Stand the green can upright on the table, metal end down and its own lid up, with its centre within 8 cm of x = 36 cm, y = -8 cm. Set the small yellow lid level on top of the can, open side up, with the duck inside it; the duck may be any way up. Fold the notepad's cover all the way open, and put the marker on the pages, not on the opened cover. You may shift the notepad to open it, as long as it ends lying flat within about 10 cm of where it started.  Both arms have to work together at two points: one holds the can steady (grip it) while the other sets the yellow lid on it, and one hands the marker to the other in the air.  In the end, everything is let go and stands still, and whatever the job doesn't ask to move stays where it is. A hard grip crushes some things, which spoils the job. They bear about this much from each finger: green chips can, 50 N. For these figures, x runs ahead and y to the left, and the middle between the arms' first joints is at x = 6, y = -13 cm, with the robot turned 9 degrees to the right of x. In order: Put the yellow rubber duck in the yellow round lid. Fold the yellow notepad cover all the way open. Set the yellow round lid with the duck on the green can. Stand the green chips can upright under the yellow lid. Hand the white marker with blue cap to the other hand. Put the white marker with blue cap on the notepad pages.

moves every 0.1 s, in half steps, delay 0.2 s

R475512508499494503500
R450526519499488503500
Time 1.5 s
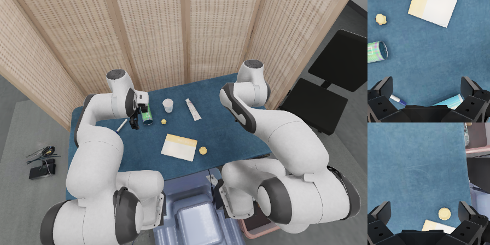C560 R562711383500600498506498400085e568623267 L435709374501600501507501400085e443624256

R434536526498488504500
R438536526498488504500
R442528524499488505495
R439528523499488505495
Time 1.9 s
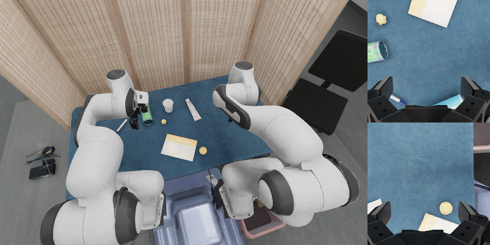C560 R551717387498600496515497401085e569620274 L435709374501600501507501400085e443624256

R439532523498488504495
R441532527498486504500
R440530528498486504500
R438530526499488505500
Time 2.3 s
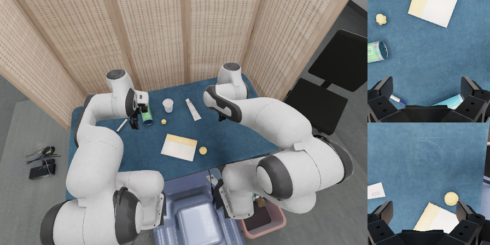C560 R538723391496600495525496403078e568617285 L435709374501600501507501400085e443624256

R439530523499488505500
R439532523499488505500
R440530525498488504495
R438532526498486504495
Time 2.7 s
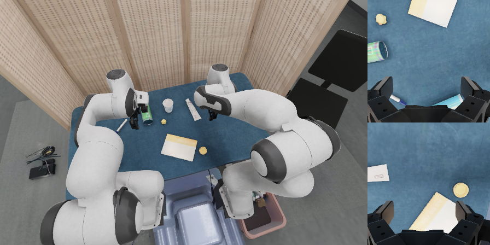C560 R524730396492599493535496406077e564616299 L435709374501600501507501400085e443624256

R440532525498486504500
R439532523499488505500
R439530523499488505500
R439530523498488504500
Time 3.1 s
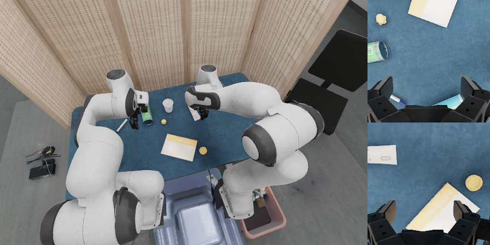C560 R513736400491599491543496410073e560616309 L435709374501600501507501400085e443624256

R438532526498488504496
R438532526499486505500
R440532525499486505495
R439530523498488504500
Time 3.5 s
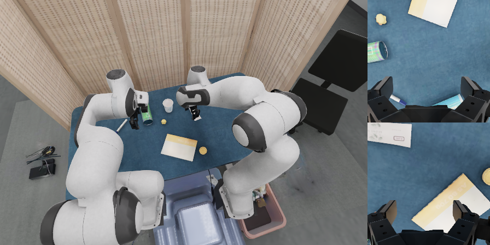C560 R500742405489599489552497414069e555619321 L435709374501600501507501400085e443624256

R437530524498488504500
R438532526499488503500
R441534527499488503500
R440532525498486504500
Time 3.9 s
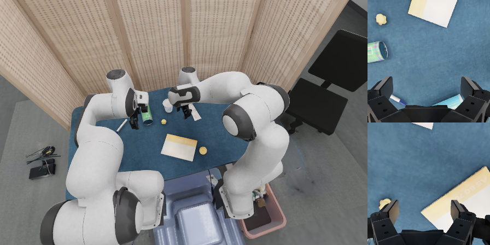C560 R488749409487598487559497420066e549623332 L435709374501600501507501400085e443624256

R440532525499486505495
R442532524498488504495
R445530522498488504500
R453524519499490503500
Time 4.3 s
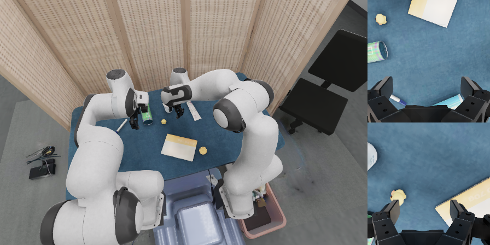C560 R474756414485598484568499427061e543630342 L435709374501600501507501400085e443624256

R464518517499492503500
R482510509
R483510506498496501500
R484510508
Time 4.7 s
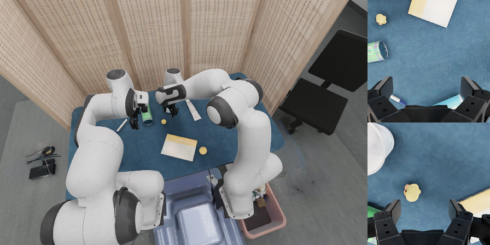C560 R468759417484597483571499430061e540635347 L435709374501600501507501400085e443624256

R479512508500496500500
R485512507500496500500
R489508505
R488506507498496501500
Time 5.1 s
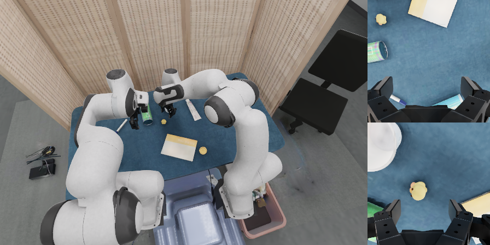C560 R464761418484597483573500432061e538637350 L435709374501600501507501400085e443624256

R487508506
R487510506
R492506502
R496502500
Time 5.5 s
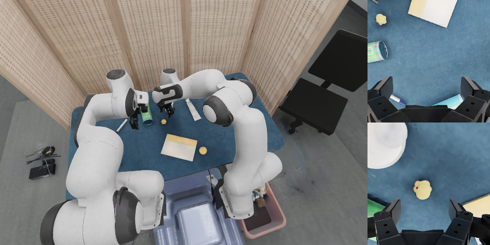C560 R462762419484597482574500433061e537639351 L435709374501600501507501400085e443624256

hold
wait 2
R497528495
R492548491
R490546492
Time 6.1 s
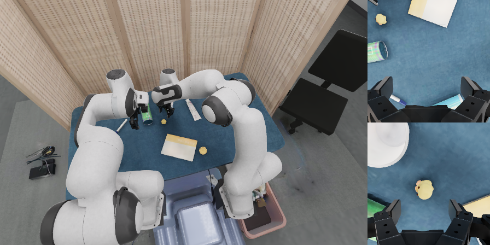C560 R462763418484597481574499433061e536640352 L435709374501600501507501400085e443624256

R492532495
R495520496
R496528493
R494530494
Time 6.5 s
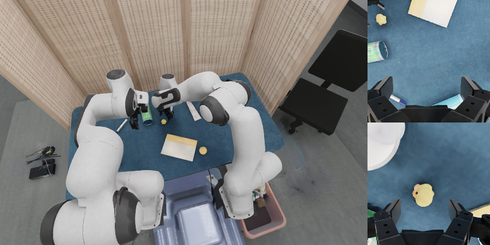C560 R460771417484597481574499433061e534644355 L435709374501600501507501400085e443624256

R495520496
R497506499
R497508499
R497512499
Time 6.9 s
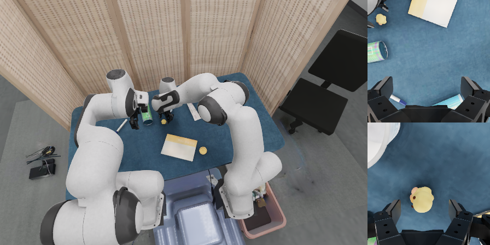C560 R460776416484597481574499433061e533646356 L435709374501600501507501400085e443624256

R496516498
R495512499
R496508500500498500460
R498506501500498500460
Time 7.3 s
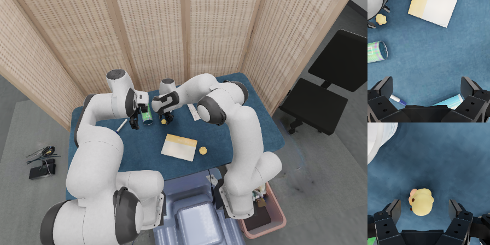C560 R459778415484597481574499433061e533646356 L435709374501600501507501400085e443624256

R500506500500500500460
R500502500500500500460
R498500501501500502460
R498500501500500500469
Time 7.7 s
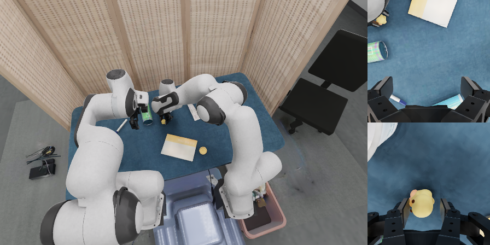C560 R459779415484597481574499433031e532647357 L435709374501600501507501400085e443624256

R500500500500500500478
R500500500500500500481
R500500500500500500481
R500472500500498500481
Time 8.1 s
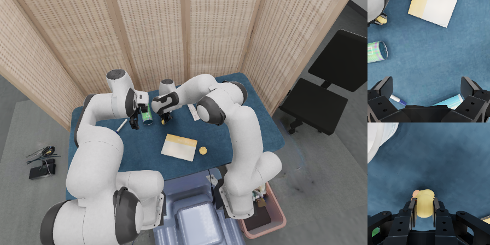C560 R459779415484597481574499433019e533646356 L435709374501600501507501400085e443624256

R500444500500496500490
R508434490500494500490
R519448481500494500490
R536478471500494500490
R540486466
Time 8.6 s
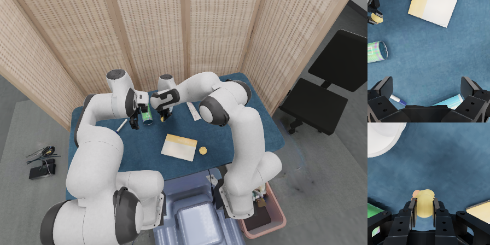C560 R461768413485597481577499436019e536640351 L435709374501600501507501400085e443624256

R548490459501496502490
R550494455501494502490
R552498454500494500490
R551498457
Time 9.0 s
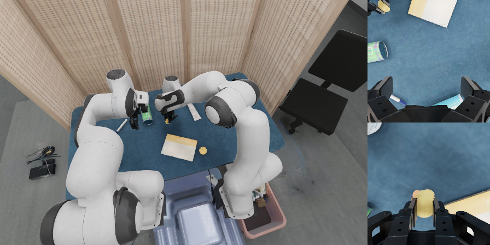C560 R471766405486597480580499439019e541634346 L435709374501600501507501400085e443624256

R550496455501496502490
R552496454501494502490
R552496454
R549496458500496500490
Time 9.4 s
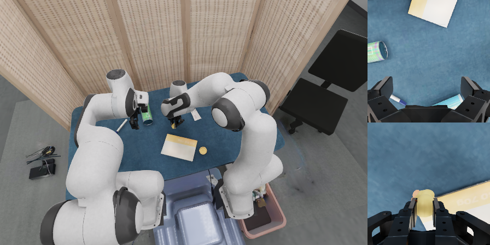C560 R482766396487597480582499442019e545628339 L435709374501600501507501400085e443624256

R551496457501494502490
R551496457501494502490
R552496454501496502490
R550498455500496500490
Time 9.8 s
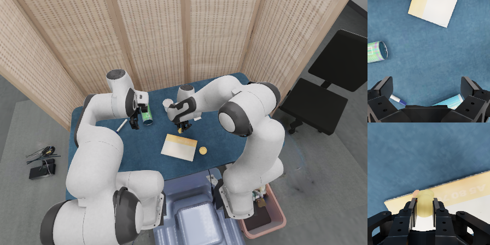C560 R491766388487597480584500445019e549624332 L435709374501600501507501400085e443624256

R550498455500494500490
R551498457
R551496457501496502490
R551496457501494502490
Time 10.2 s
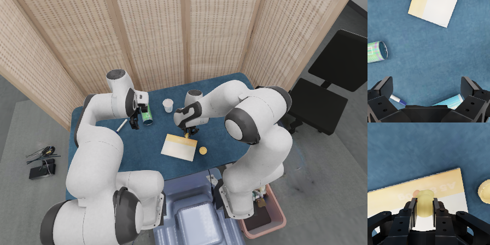C560 R502766379488597479585499448019e552620324 L435709374501600501507501400085e443624256

R551496457
R551496457500496500490
R549498461500494500490
R540498466
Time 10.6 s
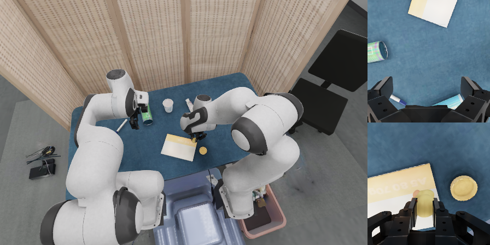C560 R514765369489597478588499452019e555617314 L435709374501600501507501400085e443624256

R531498474501498502490
R517496485
R514496489
R514498489500498500490
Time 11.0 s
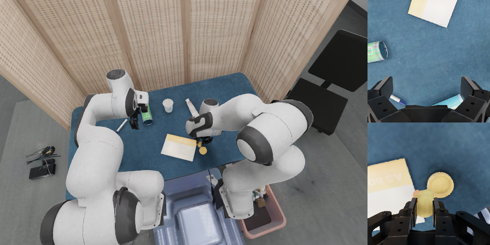C560 R519765365489597479588500453019e557616308 L435709374501600501507501400085e443624256

R518500484
R513498487
R510498489
R510498489498498501490
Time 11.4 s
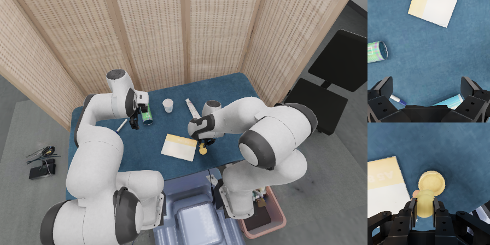C560 R522765362489597479589499454019e558616305 L435709374501600501507501400085e443624256

R512498488
R511496491
R506498494
hold
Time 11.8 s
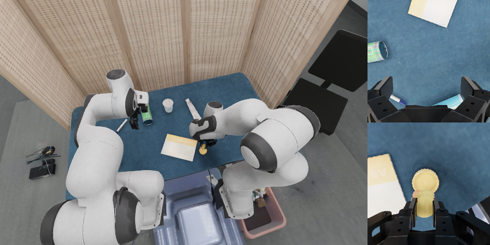C560 R524765361489597478589499455019e559616303 L435709374501600501507501400085e443624256

hold
hold
R500520500
R501536502
R502544503
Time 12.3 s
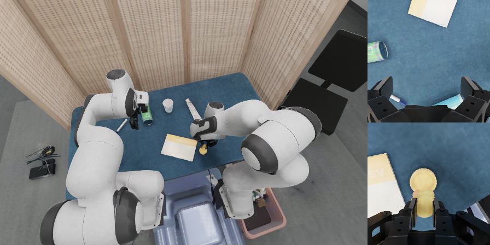C560 R524765360489597478589500455019e559616305 L435709374501600501507501400085e443624256

R500534504
R498522504
R498518501
R500518500
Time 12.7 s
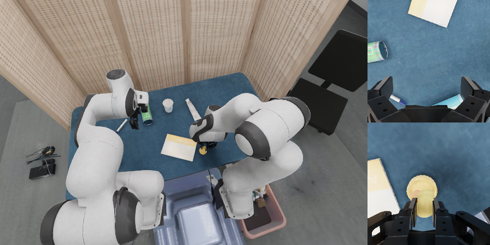C560 R525773360489597478589499455019e556617313 L435709374501600501507501400085e443624256

R499510503
R499510503
R499512503
R500514500
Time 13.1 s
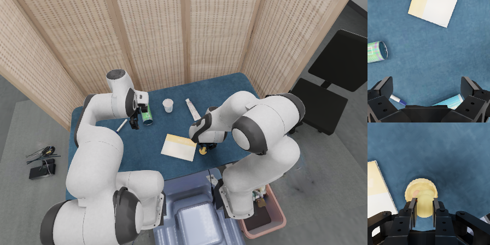C560 R525775361489597478589499455019e555618317 L435709374501600501507501400085e443624256

R498510501
R498506501
R498504501500498500540
R500504500500498500540
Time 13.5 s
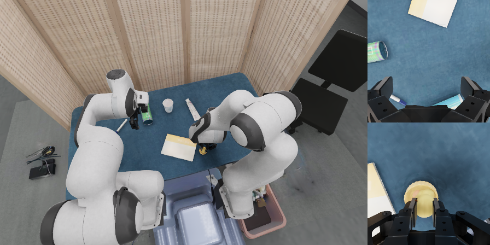C560 R525777360489597478589499455019e554618320 L435709374501600501507501400085e443624256

R499502503502500499540
R501502502502500499539
R500502500500500500530
R500502500500500500522
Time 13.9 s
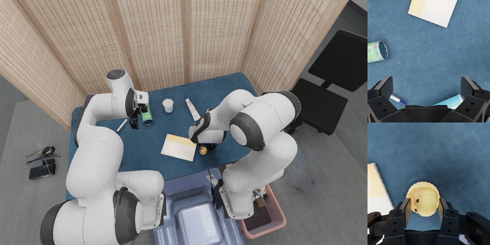C560 R525778361489597478589500455045e554619320 L435709374501600501507501400085e443624256

R500500500500500500514
R500500500500500500505
hold
hold
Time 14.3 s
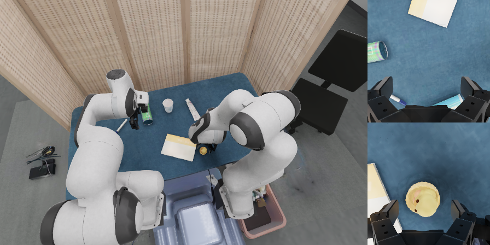C560 R525778361489597478589500455067e555618319 L435709374501600501507501400085e442624256

R504472507 L512524509499504491492
R507446515 L526548519498508482492
R499434514 L535566526498508478486
R490448506 L532562525498508478492
R466478495503496498493 L532552522498508478486
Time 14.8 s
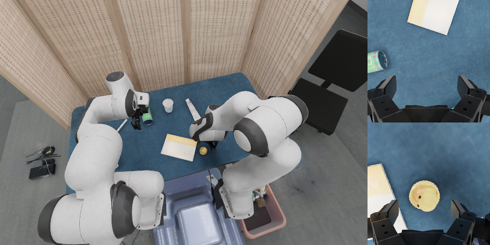C560 R525769363489597478589500455067e556617313 L439717377511599499503499400074e440621262

R450490491505494497493 L531554523498508478492
R436498483505494497492 L532558525499510479486
R434500484506494499500 L533558527498510478492
R435504486504494500494 L532556525498508478486
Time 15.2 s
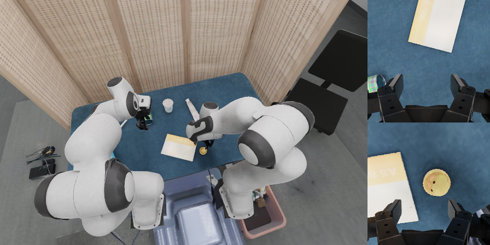C560 R516766361492598480591500459058e557616307 L446729381526596496496498400057e437618275

R434504484503494498500 L530554526496508479491
R432502485503496498493 L532556525497508480486
R433502487506496499500 L533556527498508478492
R436504483506494499493 L531556528500508477486
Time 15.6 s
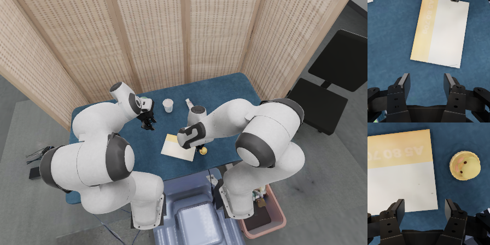C560 R502766358493598483593500463051e553617309 L452741385540591492489496401040e436616293

R437504485505494497495 L530556526498508478492
R433504487505494497493 L533554527498508478486
R433502487505494497500 L533554527498510478492
R435504486506494499494 L530556526498510478486
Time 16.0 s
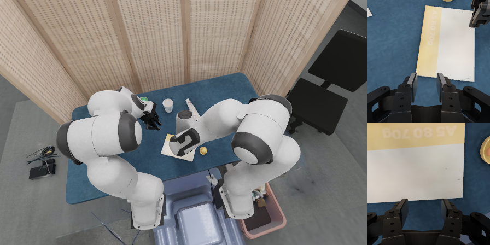C560 R488767354495599487595500468042e549618313 L459753390553584488482497402024e439619312

R437504485506494499500 L530556526498508478492
R463502492 L519532519499504487494
R471506494502498499500 L517528513498504489492
R473508498503498498500 L521522511500504488492
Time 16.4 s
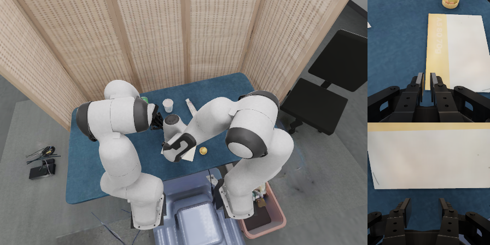C560 R476768351497599490596500472036e545620318 L464764394563576483476498403010e443625329

R465510493503496498500 L522536510499504487492
R479506496 L512526509500502493500
R495510503 L512510504
R499516503 L513508502
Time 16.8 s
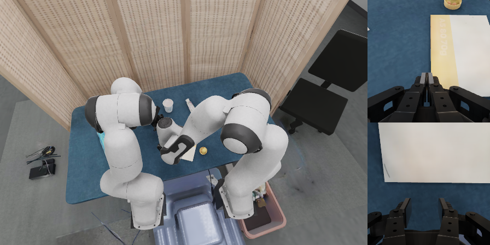C560 R471769350498600491597500474036e542622322 L468769396568571481474499404002e444629336

R495520499 L514518496
R493514500 L513518499
R497510502 L510512501
R498510501 L510510501
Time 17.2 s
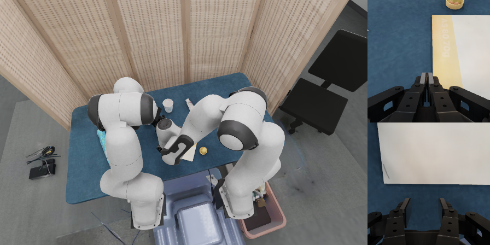C560 R470773350498600491597500474036e540623325 L470772395568571481474500403002e445631339

R496512500 L512514500
R496512500 L510514501
R497506502 L507506503
hold
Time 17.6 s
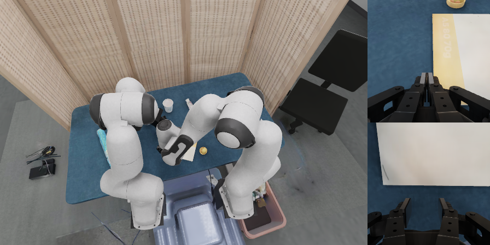C560 R470775350498600491597500474036e539624326 L472774395568571481474500404002e445631340

hold
hold
hold
R500508500 L506510499
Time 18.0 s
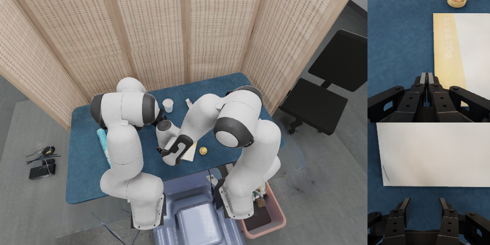C560 R470775350498600491597500474036e538625327 L472774395568571482474500403002e446632340

R500518500 L512520497
R500518500 L511520498
R498518501 L508518502500502500498
R499514503 L505512504
R497514499 L504514500
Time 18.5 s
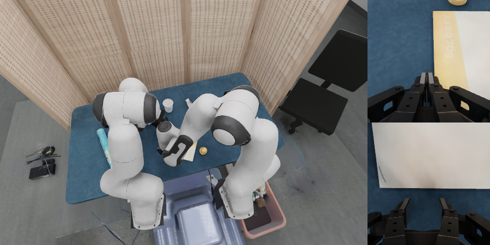C560 R470778350498600491597500474036e536626329 L474777395568571481473500404002e447633342

R497514499 L504514500
R497514502500502500500 L503512501
R498510501 L503510501
R498510501 L501510502
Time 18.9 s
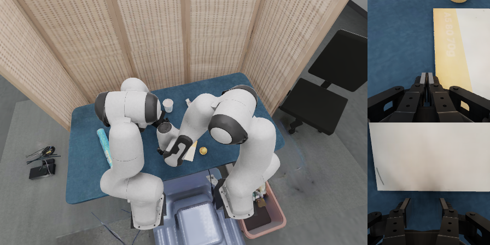C560 R470781350498600491596499473036e535627331 L475779395568571481473500404002e447635344

R498508501 L501508502
R500510500 L501508502
R500508500 L501508502
R498506501 L501506502
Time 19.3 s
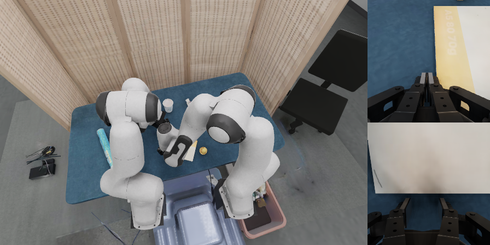C560 R470782350498600491596499473036e534628332 L475781395568571481473500404002e447636345

R500506500 L499506503
R500506500 L499506503
R500506500 L499506503
R500506500 L499506503
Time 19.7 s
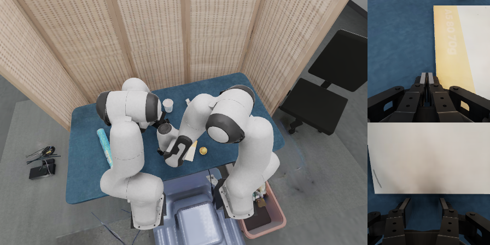C560 R470782350498600492596499473036e534628332 L475781395568570481473500404002e447636345

R500506500 L499506503
R500506500 L499506503
R500506500 L499506503
R500506500 L499506503
R500506500 L499506503
R499502503 L500502500
R499498503 L500498500
R502498508 L497498495
R503498512 L496498490
R505500511 L496500486
R502500508 L498500489
R500500504 L499500494
